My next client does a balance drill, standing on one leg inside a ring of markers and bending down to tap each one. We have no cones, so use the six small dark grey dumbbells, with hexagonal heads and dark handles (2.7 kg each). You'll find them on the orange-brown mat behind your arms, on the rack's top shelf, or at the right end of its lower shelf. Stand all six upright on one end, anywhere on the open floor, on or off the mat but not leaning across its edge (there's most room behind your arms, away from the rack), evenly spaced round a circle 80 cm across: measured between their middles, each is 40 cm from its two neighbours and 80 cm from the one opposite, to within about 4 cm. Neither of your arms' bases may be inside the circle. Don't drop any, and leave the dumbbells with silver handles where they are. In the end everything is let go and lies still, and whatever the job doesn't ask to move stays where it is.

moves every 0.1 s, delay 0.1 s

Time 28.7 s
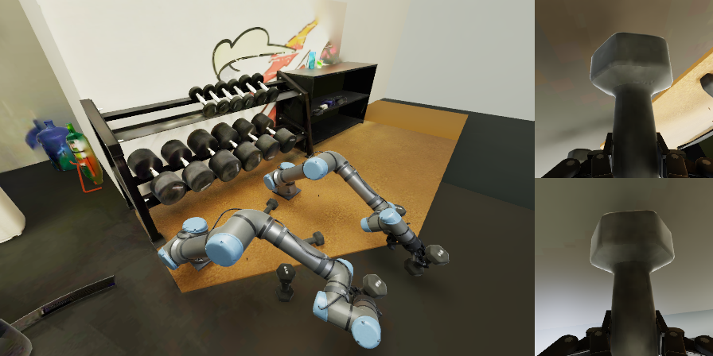C533 R684728412565571473554483583040 L594726376535563569430468564039

R523518459479499488490 L529526442497495473490
R515524474485500493490 L518529463497497481490
R509522484491500496490 L511526478498498488490
R503514494496500498490 L504518494500500495490
R502507498497500498490 L503512497
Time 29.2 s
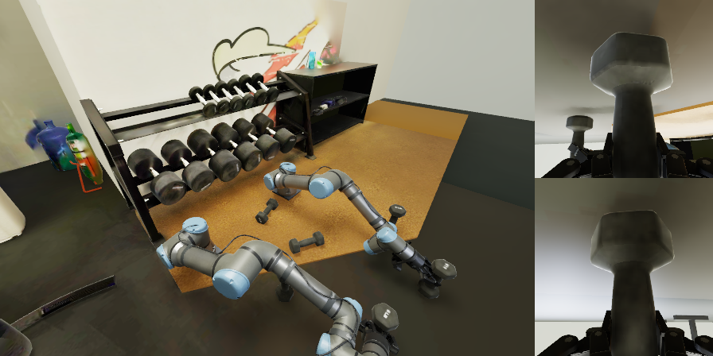C533 R693741396573553457551499586040 L605741353550551570419498559039

R501497499 L501502501
R501492498 L502497500
R502491499 L502494500
R502490499 L502494500
R502490499 L502494500
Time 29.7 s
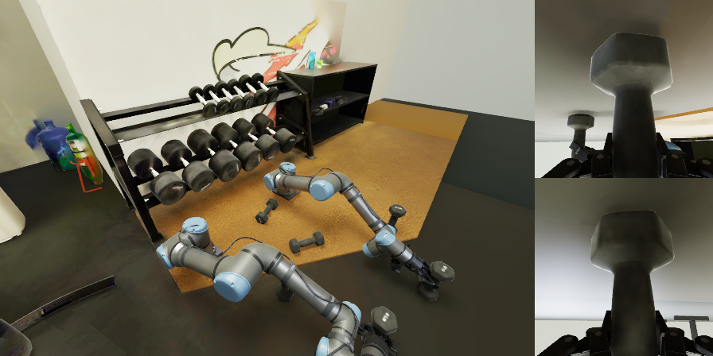C533 R693744396573552456551500586040 L605744352551550570420499559039

R502490499 L502494500
R502490499 L502494500
R502490499 L502493500
R502490499 L502493500
R503491499 L502494500
R503492499499499498490 L502495501
R503492498499499497490 L502496501
R503491498498500497490 L502496501
R501492497498501498490 L502497501
R502492498 L502498501
R502493499 L502497501
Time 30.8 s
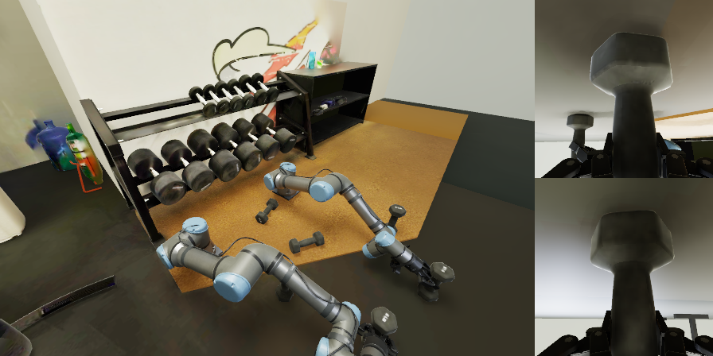C533 R693745396574551456551500586040 L605745352551550570420499560039

R502493499 L503496501
R502492499498499498490 L503496501
R502493499498499498490 L503497501
R503492499498500497490 L503496501
R502492498 L503496501
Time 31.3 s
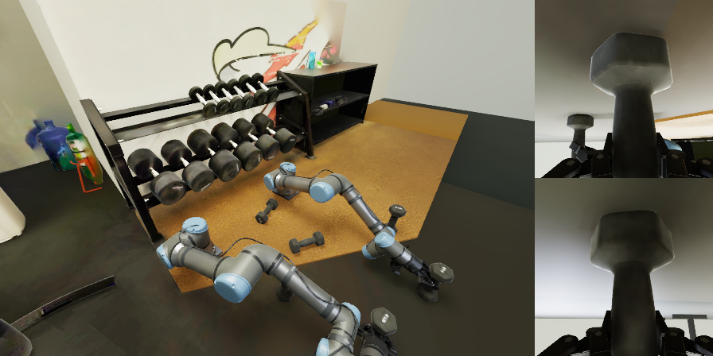C533 R694746396575551457550500586040 L605746352551550570420498560039

R502493498 L503496501
R502493498 L503495501
R502494499 L503496501
R502495499 L502497501
R500500500500500500490 L500500500500500500490
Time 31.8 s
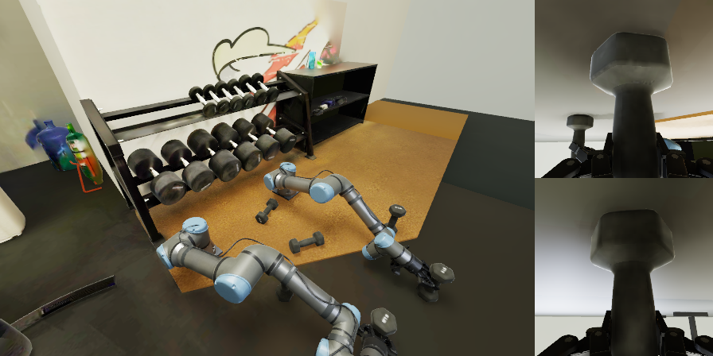C533 R694746396575549456551499586040 L605747352551550570420499560039

hold
hold
hold
R500500500500500500526 L500500500500500500527
R500500500500500500526 L500500500500500500527
R500500500500500500526 L500500500500500500527
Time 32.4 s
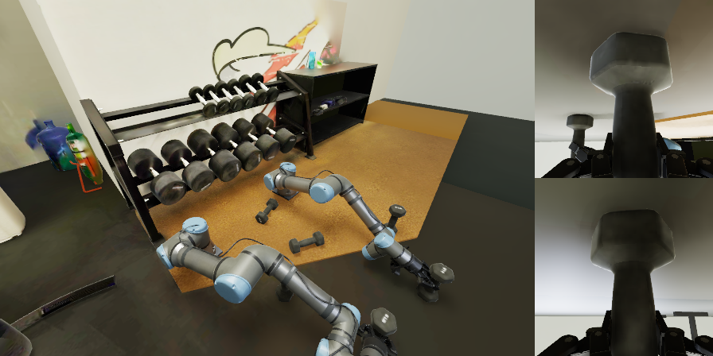C533 R694746396575549456551499586040 L605747352551550570420499559039

R500499500500500500519 L500500500500500500521
R500500500500500500507 L500500500500500500509
R500500500
hold
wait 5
R495496504500500500513 L496496495500500500513
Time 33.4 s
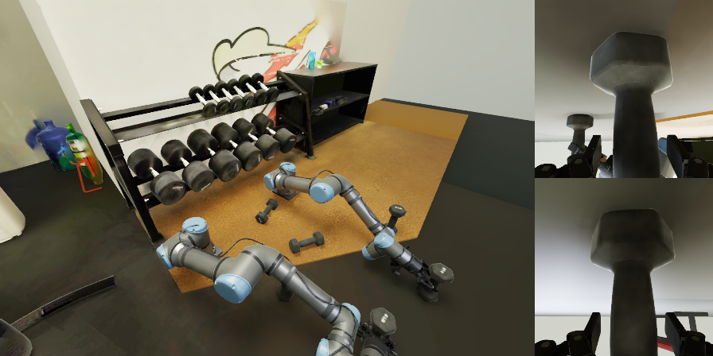C533 R694746396575549456551499586066 L605747352551550570420499559066

R489492507500500500513 L493492489500500500513
R475482514500500500521 L484482476500500500521
R465475518500500500509 L478475468500500499510
R459470523500500500508 L473470462500500499508
R460470523 L473471462
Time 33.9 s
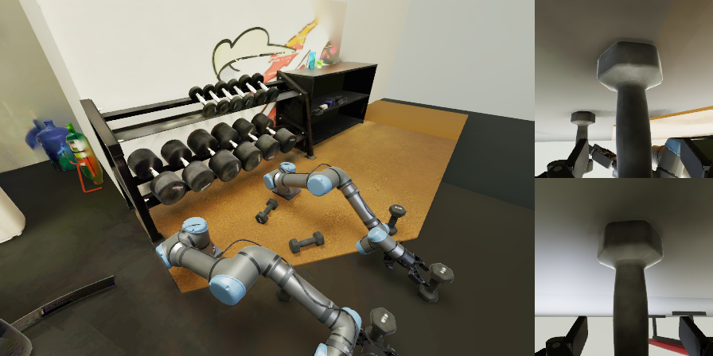C533 R684741402575550456551499586087 L599741344551550570420498559088

R469477517 L479477470
R478483512 L485484479
R490492505 L494493491
R495495502 L497498496
L500502500
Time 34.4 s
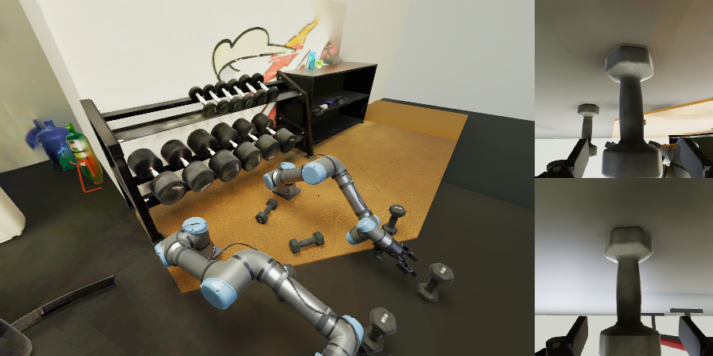C533 R673733408575550456551499586087 L592732333551550570420499559088

L500503500
hold
L500502500
hold
hold
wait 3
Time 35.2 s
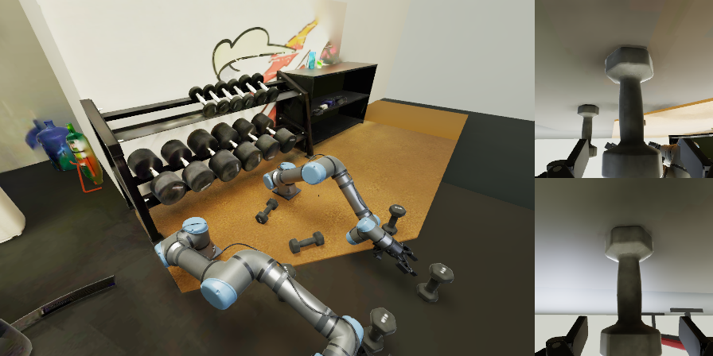C533 R673733408575550456551499586087 L591733333551550570420499559088

hold
R496500502500499502500
R492500505500499504500
R475501515501497513500
R460502524502495521500
R443500534503492529500
R436499538503490531500
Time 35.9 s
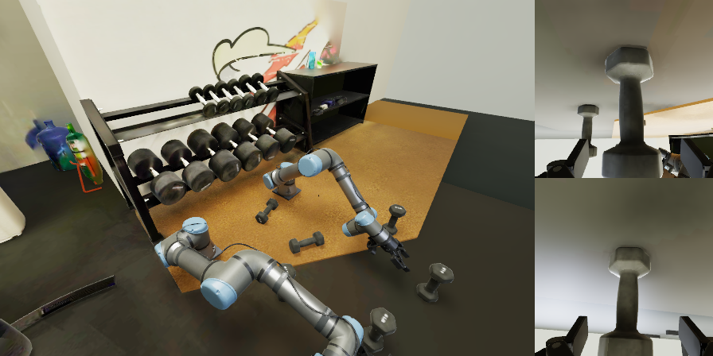C533 R663733414566564461546507589087 L591733333551550570420499559088

R432498541503489531500
R432498541503489530500
R433498542503489529500
R433498543503488529500
R433498543503487528500
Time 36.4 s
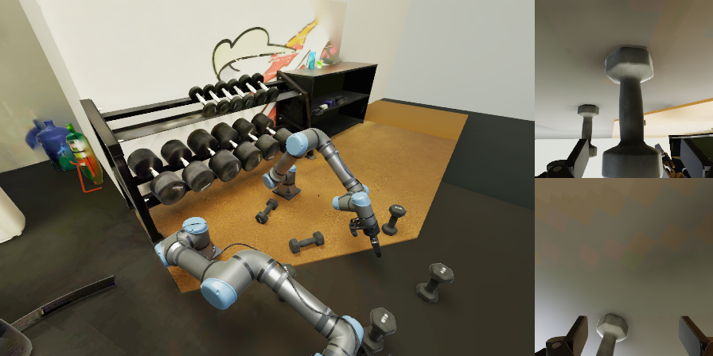C533 R635731431538588472526519595087 L591733333551550570420499559088

R433498543503486528500
R433498543504486527500
R433499543504486527500
R432501542505486527500
R432503541505486527500
